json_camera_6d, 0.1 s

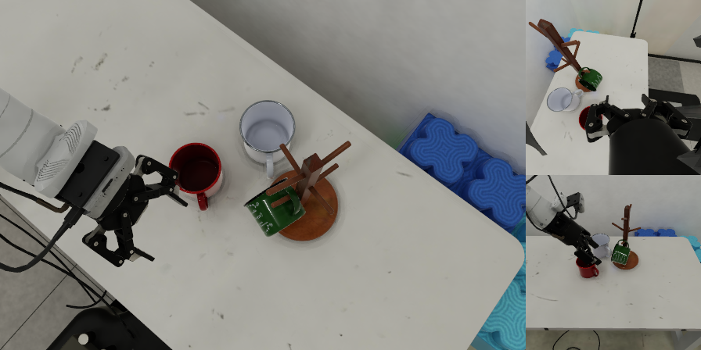R -142 84 649, 52 51 69, -49 84 -25, 89. Camera 885, 0 -24 -97
{"arm": {"position": [-0.142, 0.084, 0.649], "rotation": [0.700, 0.204, -0.684, -0.487, 0.838, -0.248], "gripper": 0.089}}

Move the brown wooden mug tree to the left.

{"arm": {"position": [-0.134, 0.080, 0.643], "rotation": [0.709, 0.187, -0.680, -0.465, 0.849, -0.252], "gripper": 0.076}}
